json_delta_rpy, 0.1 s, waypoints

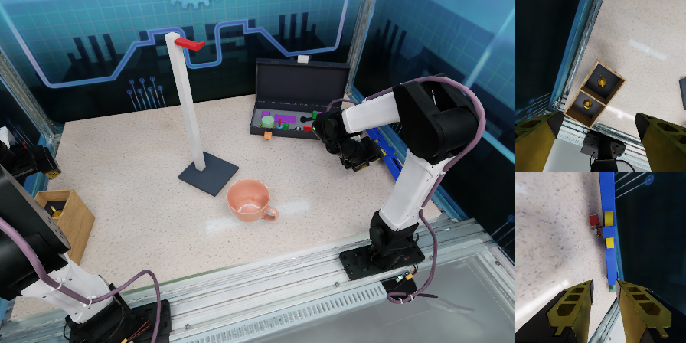R 258 -406 75, 8 -78 -62, -20 -62 76, 31. L 260 435 228, 23 10 -97, 37 -93 0, 93. Camera -225 73 694, 64 -17 -75, -26 -96 0

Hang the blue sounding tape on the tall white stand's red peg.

{"right": {"position": {"x": 7.3, "y": -18.5, "z": 8.6}, "rotation": {"roll": -9.1, "pitch": -1.3, "yaw": 9.8}, "grip": 0.34}, "left": {"position": {"x": 0.3, "y": -0.6, "z": -0.4}, "rotation": {"roll": -0.3, "pitch": -0.3, "yaw": 0.2}}}
